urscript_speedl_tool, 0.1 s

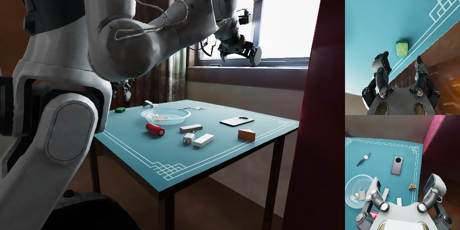R 247 -7 725, 55 58 60, 73 2 -69, 121. L -288 191 1059, -4 98 -20, -97 0 23, 68. Camera 259, 0 25 97, 100 0 0

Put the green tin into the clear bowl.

speedl(in_tool([0.000, 0.000, 0.000, 0.00, 0.00, 0.00]), a=5) # right
rq_move(0) # right
speedl(in_tool([-0.020, -0.013, 0.128, 0.00, 0.00, 0.09]), a=5) # left
rq_move(114) # left
